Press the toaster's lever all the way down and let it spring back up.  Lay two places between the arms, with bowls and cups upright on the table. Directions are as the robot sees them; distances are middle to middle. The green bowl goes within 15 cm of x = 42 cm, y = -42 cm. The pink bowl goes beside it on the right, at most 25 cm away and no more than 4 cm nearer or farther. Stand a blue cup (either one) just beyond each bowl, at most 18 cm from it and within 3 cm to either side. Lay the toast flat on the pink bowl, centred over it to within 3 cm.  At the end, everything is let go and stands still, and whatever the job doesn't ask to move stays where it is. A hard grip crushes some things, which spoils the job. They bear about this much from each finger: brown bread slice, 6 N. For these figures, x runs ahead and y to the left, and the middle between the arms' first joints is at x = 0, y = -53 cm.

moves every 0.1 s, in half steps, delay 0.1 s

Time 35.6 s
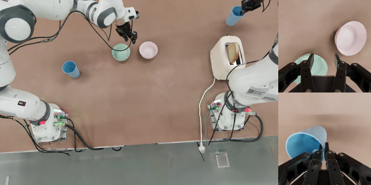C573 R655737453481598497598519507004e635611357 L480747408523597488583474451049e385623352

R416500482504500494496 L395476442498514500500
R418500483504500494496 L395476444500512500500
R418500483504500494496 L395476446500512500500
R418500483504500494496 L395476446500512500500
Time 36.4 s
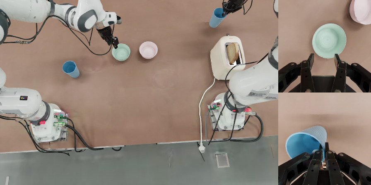C573 R626737450481598497598519507004e627607352 L453743398519597486577476440049e373610339

R420500485504500494496 L395478448502512502500
R420500487504500494496 L395478450502512502500
R420500487506500494496 L393478450502512502500
R420502489506500494496 L393480448502512502500
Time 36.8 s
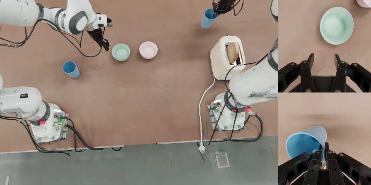C573 R612737448481598496598519507004e623606351 L440742394518597485573477435049e371605330

R420502487506500494496 L393480446502512504500
R422500487506500494496 L393478446502512504500
R422500489506500494496 L395478446502512504500
R422500489506500494496 L395476448502512504500
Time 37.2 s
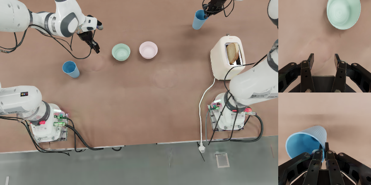C573 R597737446482598496598518507004e620606350 L427740390516598486569478431049e371601320

R422500491506500494496 L393478448502512504500
R420500491506500494496 L393478450502512504500
R420500493506500496496 L399478452502510504500
R418502495506500496496 L407478454502510502500
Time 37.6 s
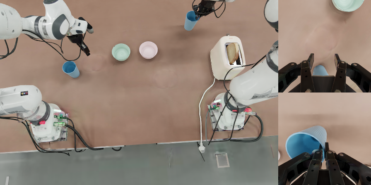C573 R583737444482598496598518506004e617606349 L413739385513598486564481426049e371599310

R418502499506500496496 L417480456502508500500
R418502501506500496496 L425482457502508500500
R414504506508500496496 L431484457500506500500
R412506510506500496496 L435484459500506500500
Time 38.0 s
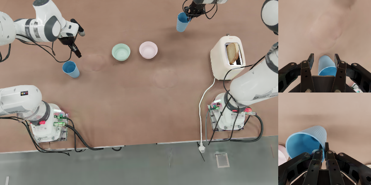C573 R570736441483598496598517506004e614606349 L403737382510599487561483423049e372598302

R410510512506500496496 L443484463
R410512514506500498496 L447484465500506498500
R408516514 L451486467
R408518516 L453486467500504496500
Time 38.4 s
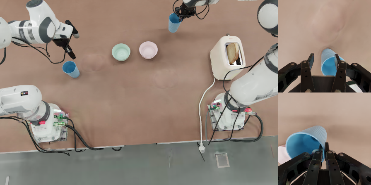C573 R556735439483599497598517506004e610607349 L396737380509599486559484421049e372597297

R406518516 L457486467500504496500
R404518516 L459486469
R402516516 L463488469502504498500
R402516516 L465488471
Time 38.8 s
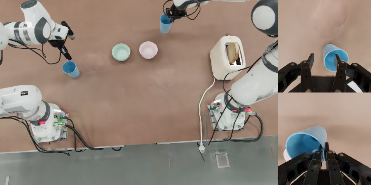C573 R543735437483599497598517506004e606609351 L391736378508599487557484420049e372598294

R402516514 L467488471
R402516514 L465488471500504498500
R402518512 L473488472
R406520512 L480490476
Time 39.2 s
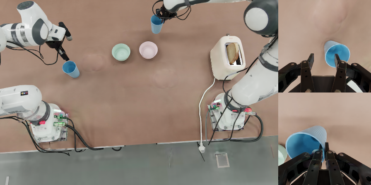C573 R528735437483598498598517506004e601612354 L388735377508599487556485419049e372598291

R432520513 L484492478
R454540515 L486492478
R470552515 L486492478
R482552516 L488492480
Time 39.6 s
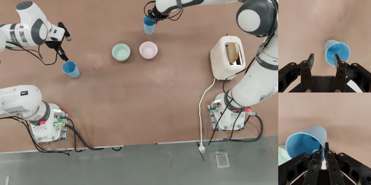C573 R520737436483598498598517506004e597615356 L387735376508599487555485418049e372598290

R486554516 L490492484
R486550518 L496494488
R488542518506498498496 L500496494
R488540518506498498496
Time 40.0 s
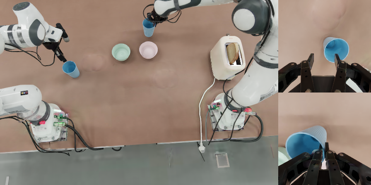C573 R520743436484599496598517506004e596617359 L386734374508599487555485418049e373598287

R488536518506498498496
R488534518506498500496 L504502502
R488534518506500500496 L504502502
R488536518508498500496 L504502502
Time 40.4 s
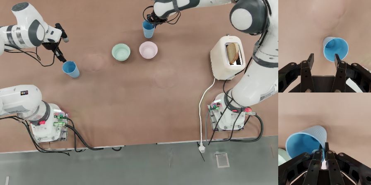C573 R520745436484599496598516506004e595619360 L386734374508599487555485418049e373598286

R488536518508498500496 L504502502
R490530518506498498496 L504502502
R490524516506498498496 L504502502
R490520516506498498496 L504502502
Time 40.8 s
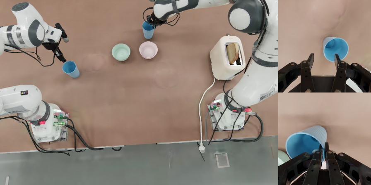C573 R519748436484599496598516506004e595620361 L386734374508599487555485418049e373598286

R490516516506498498496 L504502502
R492516516506498498496 L504502502
R492516516506498498496 L504502502
R492516514506500500496 L504502502
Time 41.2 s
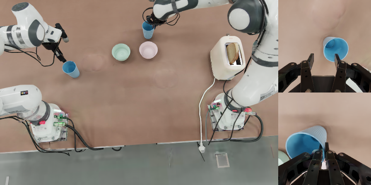C573 R519748437484599497598516507004e594620361 L386734374508599487555485418049e373598286

R496514512 L504502502
R500508508 L504502502
R502502504 L502502502
R502502502
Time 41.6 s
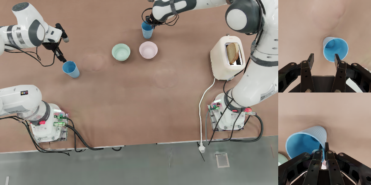C573 R518749438484599499598516507004e593621362 L386734374508599487555484418049e373598287

hold
hold
hold
hold
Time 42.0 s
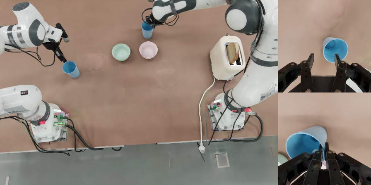C573 R518749438484599499598516507004e593621362 L386734374509599486555484418049e373598287

hold
hold
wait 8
R502502500500500498540 L500522498
R502502500500500498540 L500544494
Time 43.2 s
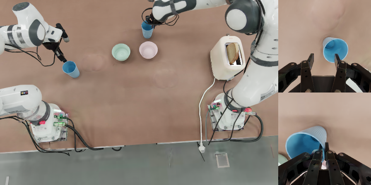C573 R518750438484599499598516507004e593621362 L386734374509599487555484418049e373598288

R502502500500500498540 L500562492
R498498496498500500529 L502574488
R498468494498500500517 L506572486
R502440496498500502505 L508566488
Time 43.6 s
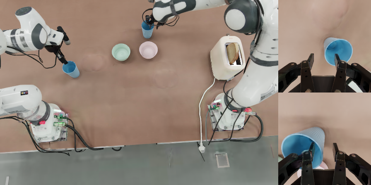C573 R519751439485599499599515507044e593621362 L386742373509599487556484418049e372598294

R512414492 L508550492
R524394486 L508536494
R542392473494500498495 L504522494
R557396461492500498495 L502514496
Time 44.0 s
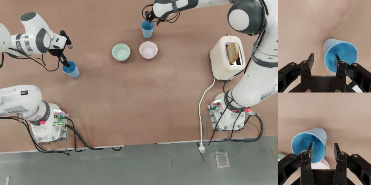C573 R519741441484599501599516507044e595618359 L386748373509599486555483418049e370597301

R573414447490500496495 L502508496
R583428436490500498500 L502506498
R587440428490498498500 L502506496502500502460
R589446424488498500500 L502504496502500502460
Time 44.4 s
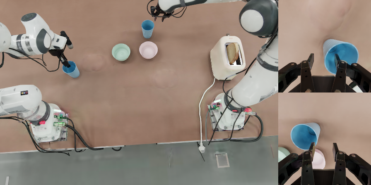C573 R529731437487599501599513505039e601611352 L387749373509599486555483418049e370597302

R589448420488496500500 L500504496502498502460
R587446422488496500500 L500504496502498500465
R587446422488496500500 L498502498502498500479
R585446422488496502500 L498500498500500500490
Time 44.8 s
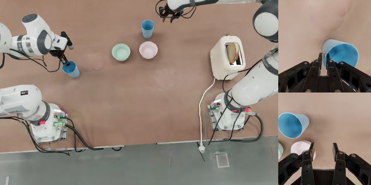C573 R541726430490599498599510504039e607605343 L387749372509599487556484418003e370597302

R585446422488496502500 L500496498
R585446422490496502500 L500492498
R583446422490496502500 L500472498
R583446422490496504500 L500450498
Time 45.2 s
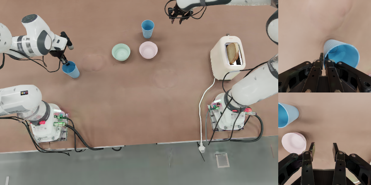C573 R553720424493600496600508503039e612601334 L387749372509599487556484418003e371597300

R581448423490496504500 L500428498
R581448425490496504500 L500408502
R579448425490496504500 L498420502
R577448425490496504500 L498440500
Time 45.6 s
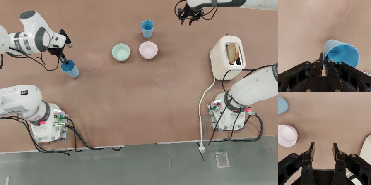C573 R565715417495600493600506503039e617598324 L387742372509599486556484419003e372598295

R577448425490496504500 L500462498
R577450425490496504500 L502476496
R579452425492496504500 L504484494
R579454425492496504500 L504486496
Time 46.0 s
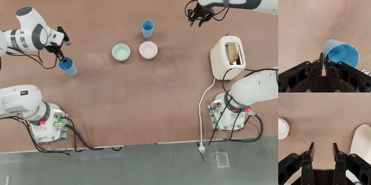C573 R577709410496599490600504502039e622597314 L386739372508599487556484419003e373598289

R581456425492496502500 L504488498
R583458424492496502500 L502490500
R585462426494494500500 L500494500
R589466428494494500500
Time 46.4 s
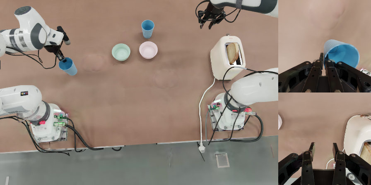C573 R588705402496599487600504500039e626597304 L387737372509599487556484418003e372598288

R589472428494494500500
R589476426494494500500 Le510502500
R589480426496494500500 Le510502500
R589482426496494500500 L498504500
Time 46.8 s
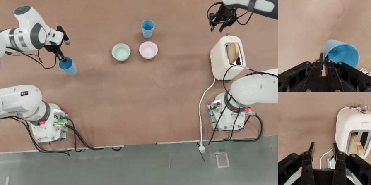C573 R601703395497599484600502499039e629599295 L387737372510599487555484418003e373598287

R589486426496494500500 L494502500
R585488428496494500500 L494502502
R561490441496494500500 L496500502
R551492445496492502500
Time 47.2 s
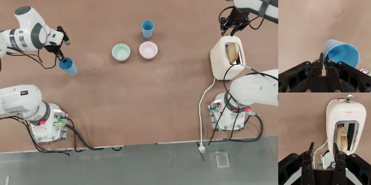C573 R613702389499598482600501499039e631601287 L387737372509599487555484418003e373598287

R545494449496492502500
R545494451496492502500
R541494453496494502500
R535492457498494502500
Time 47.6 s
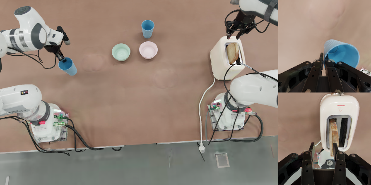C573 R619703385500598481600500499039e632603283 L387737372509599487555484418003e374598287

R529492459498494502500
R525492464498492502500
R523492464498492502500
R523492466498494502500
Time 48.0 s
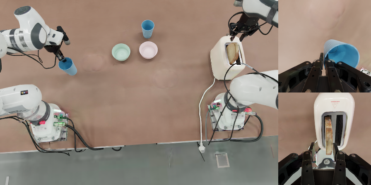C573 R622703383501598480600499499039e632603281 L387737372509599487555484418003e374598287

R523492466498494502500
R521490466498494504500
R515490470498494504500
R509488472500492504500
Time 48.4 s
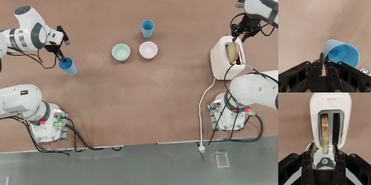C573 R624704382501598480600499498039e631604280 L387737372509599487555484418003e374598287

R508488474500492504500
R506490474500492504500
R506490474498494504500
R504490478
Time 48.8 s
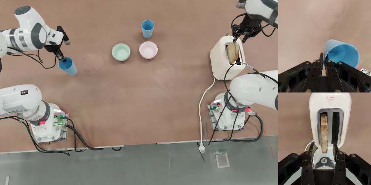C573 R625703380501598479600499500039e631605279 L387737372509599487555484418003e374598287

R502492486
R498496494
R496500498
R494502500
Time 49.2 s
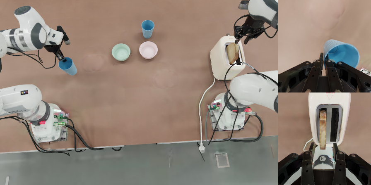C573 R626702378500598480600500502039e631606276 L387737372509599487555484418003e374598287

R494502502
R494502504
R494500504
R494500504
R494500504
R494500504
R496500504
R498500504
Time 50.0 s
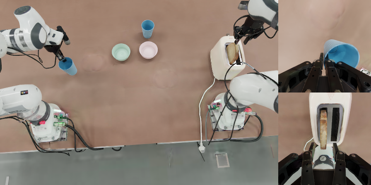C573 R625702378500598480600500502039e631606276 L387737372509599487555484418003e374598287

hold
R500500504
R502500504
R502500504
R502498504
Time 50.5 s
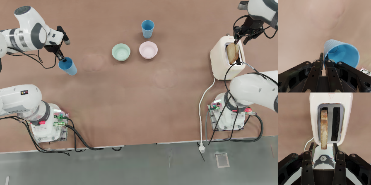C573 R625703378500598479600501501039e631606276 L387737372509599487555484418003e374598287

hold
hold
hold
hold
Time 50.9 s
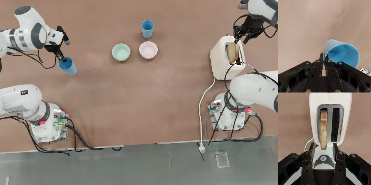C573 R625702378500598479600501501039e631606277 L387737372509599487555484418003e374598287

hold
R502520490
R504540482
R504556476502498498500
R504566476
R504562480
R506554486
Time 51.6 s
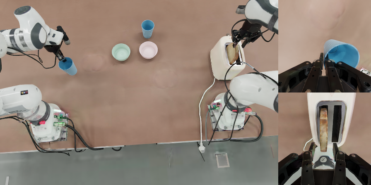C573 R625710375500597477600501501039e631606277 L387737372509599487555484418003e374598287

R506536492506498498500
R508522496506498498500
R508514500506498498500
R508510500506498498500
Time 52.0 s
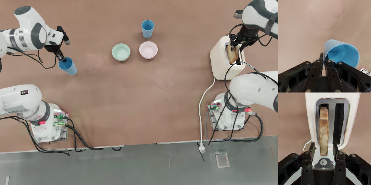C573 R625713374499597477600501501039e631606277 L387737372509599487555484418003e374598287

R506510500506498498476
R506508500506496498476
R506508498504496498476
R506504498504498498492
